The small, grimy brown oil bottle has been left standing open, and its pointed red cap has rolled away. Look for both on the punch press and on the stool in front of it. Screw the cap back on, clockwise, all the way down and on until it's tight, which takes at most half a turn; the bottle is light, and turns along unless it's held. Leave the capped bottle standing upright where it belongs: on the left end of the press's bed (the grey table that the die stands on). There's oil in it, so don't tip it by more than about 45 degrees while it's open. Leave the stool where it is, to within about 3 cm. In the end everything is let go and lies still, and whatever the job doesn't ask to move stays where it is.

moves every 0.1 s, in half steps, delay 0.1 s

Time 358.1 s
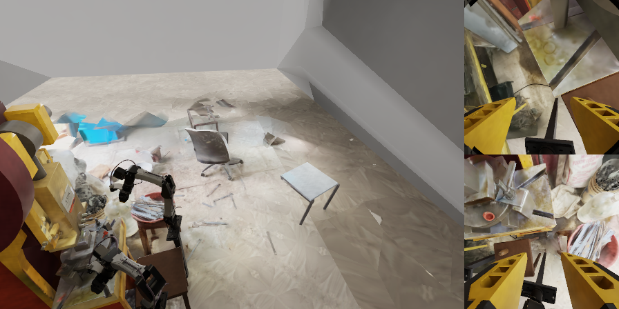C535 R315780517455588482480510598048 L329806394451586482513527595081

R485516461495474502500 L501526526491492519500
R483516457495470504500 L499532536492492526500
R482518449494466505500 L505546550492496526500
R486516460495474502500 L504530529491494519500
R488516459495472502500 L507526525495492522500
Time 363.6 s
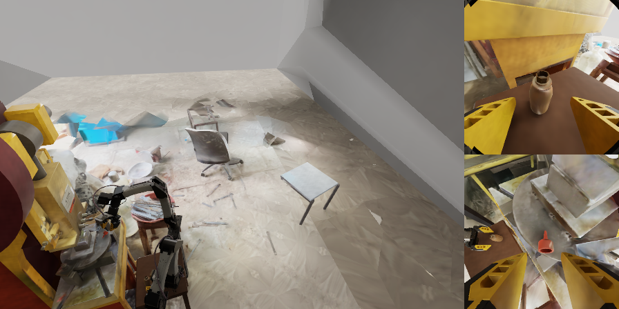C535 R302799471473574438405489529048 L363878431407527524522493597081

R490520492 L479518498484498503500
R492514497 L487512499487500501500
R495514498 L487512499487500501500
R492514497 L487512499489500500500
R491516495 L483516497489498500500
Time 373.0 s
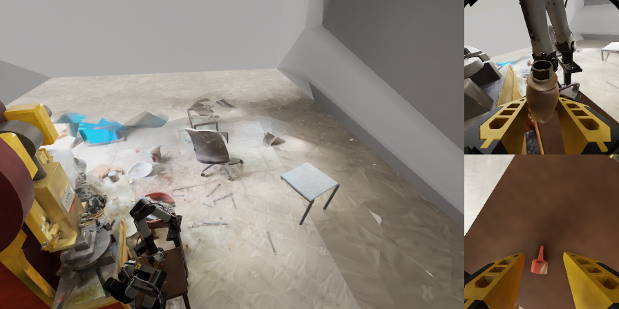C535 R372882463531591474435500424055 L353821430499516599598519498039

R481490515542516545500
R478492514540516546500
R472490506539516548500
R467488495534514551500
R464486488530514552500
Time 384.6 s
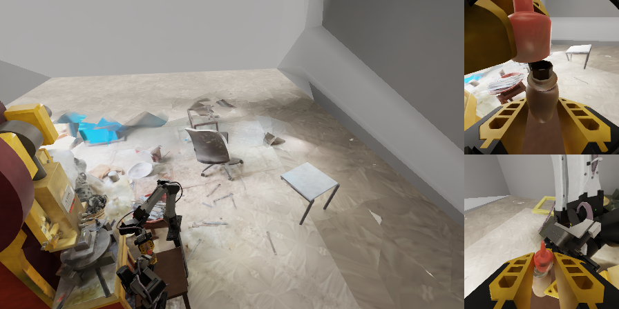C535 R378803434557534426420502440025 L377823440535517592591519462039

R515494500
R514492502
R514492502
R514492502
R514492502
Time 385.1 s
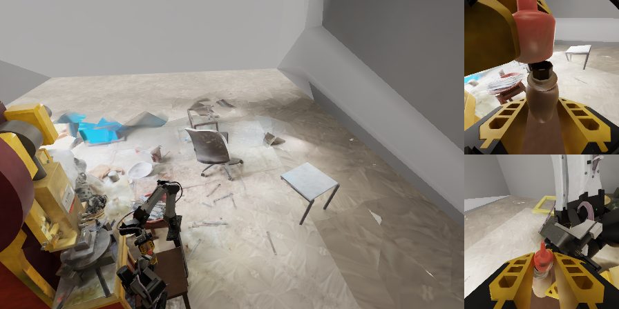C535 R378803434557535426420503440025 L377823440535517592591518462039

R512492503
R510494502
R505494502
hold
hold
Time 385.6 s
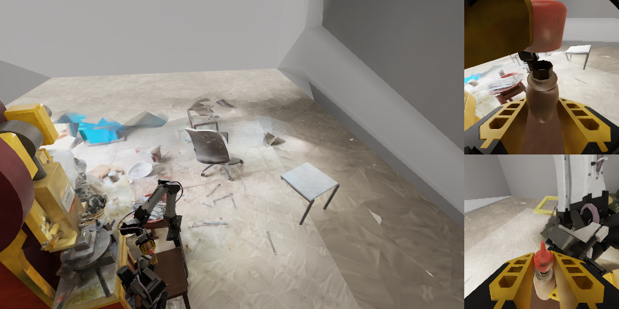C535 R380802434558535426421504439025 L377823440535517592591518462039

hold
R501506502497500497490 L500500500500500500490
R499512503496500495490
R498518505499500494490
R496516506
R495516504
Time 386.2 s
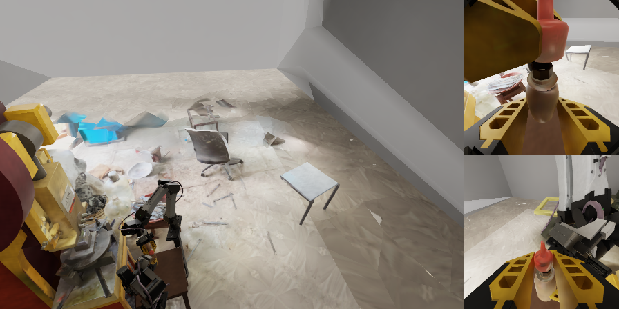C535 R381804435559533426421504439024 L377823440535517592591518462039

R493520503
R492516501
R489518500
R487522501
R488524503
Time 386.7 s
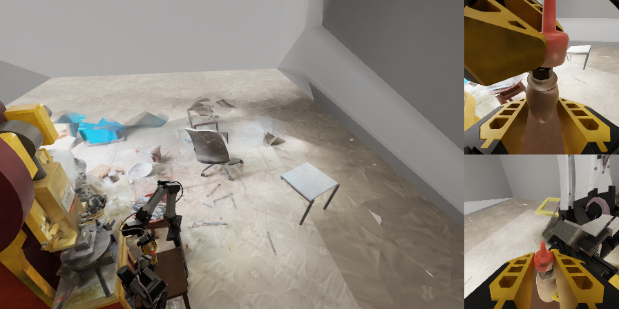C535 R381805435560532426422504438024 L377823440535517592591518462039

R488526503
R488526503
R487526501
R489526500506504499490
R487526501506504499490
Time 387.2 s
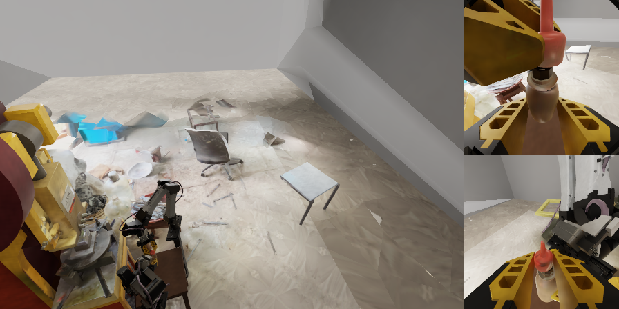C535 R381805435560530426422503437024 L377823440535517592591518462039

R487526501508504499490
R489526500508504499490
R492524501508504499490
R496518502506502499490 L498496501
R498506501 L496494502
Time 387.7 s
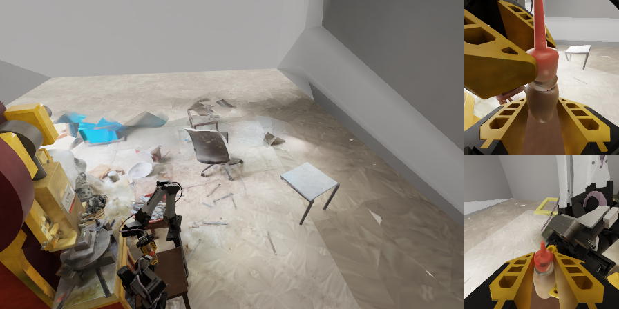C535 R380808435560531426421505438024 L377823440535517592591518462039

R498506501 L498496501
R497504499 L498494501
R497504499 L498494501
R497504499 L498496501
L498494501
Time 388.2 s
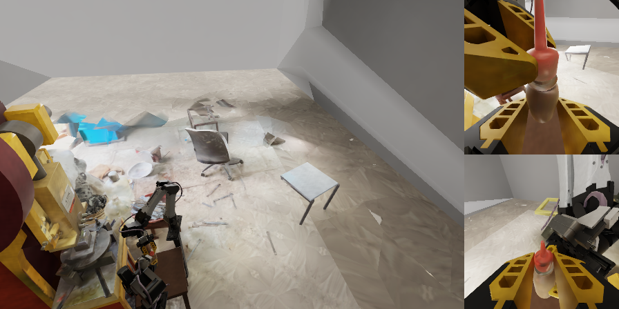C535 R380808435560531426422504438024 L377823440535518592591517462039

L498494501
L498494501
L498494501
L496494502
R477504497498510501490 L479490498502494499490
R456508496496518500490 L460488494500484496490
R435504492494530496490 L435484487500474491490
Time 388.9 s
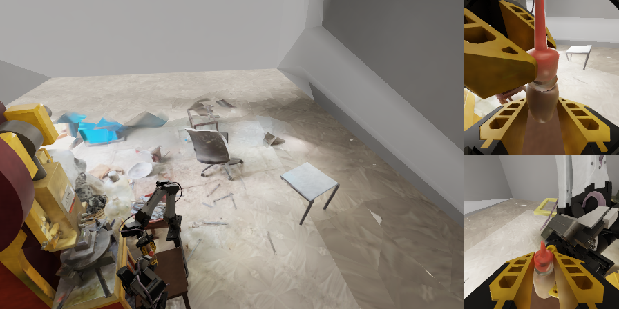C535 R377808435557529423420501440024 L375823439531518593593516466039

R423500489494538492490 L425482485499468487490
R439502492501532488490 L440482489500476489490
R437502491504536485490 L439480490499474487490
R426502487503540488490 L430480485499470487490
R439506490505534487490 L440484489500474489490
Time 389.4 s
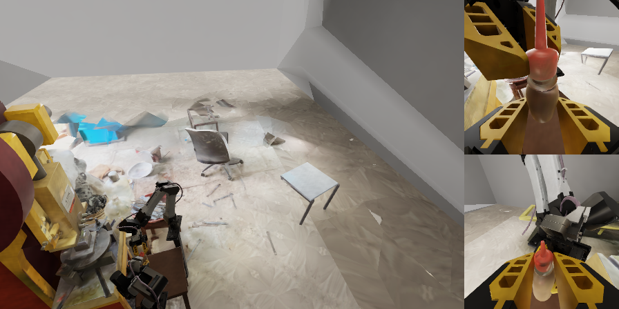C535 R365805432543522412411495455024 L363821436515517597598511483039

R433508488506538484490 L437486487497470488490
R424508486502544484490 L429486484495466485490
R438510488504536485490 L441488487497472488490
R435510487505538482490 L439486486498470490490
R428504482502542484490 L430484481498464490490
